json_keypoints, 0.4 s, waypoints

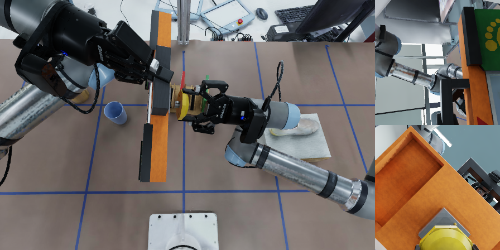R 396 -2 410, 0 97 24, 64 -19 74, 68. L 380 29 549, -33 -90 -30, 10 28 -95, 15. Camera 191 -3 820, 35 -2 -94, -2 -100 2
{"right": {"points": [395.9, -118.5, 380.9, 368.0, 6.2, 377.2, 424.4, -10.3, 442.7]}, "left": {"points": [418.8, 136.4, 584.2, 381.4, 33.7, 531.7, 377.9, 23.8, 565.4]}}

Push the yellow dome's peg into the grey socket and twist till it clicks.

{"right": {"points": [388.5, -109.1, 390.5, 373.7, 11.9, 400.8, 405.1, 3.1, 436.6]}, "left": {"points": [418.7, 136.5, 584.1, 380.6, 31.6, 538.9, 378.5, 26.0, 557.9]}}
